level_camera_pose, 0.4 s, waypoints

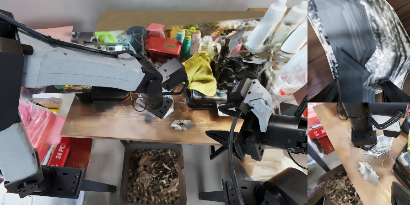R 133 324 142, -68 58 45, 55 1 83, 70. L -8 498 272, 7 97 21, 84 6 -55, 47. Camera 515, -3 86 52, 100 4 0
R533581286432558545555501583070 L498624318507597521584506445047

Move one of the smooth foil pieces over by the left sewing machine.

R533581286432558545555500583070 L498624318506598521583507445036
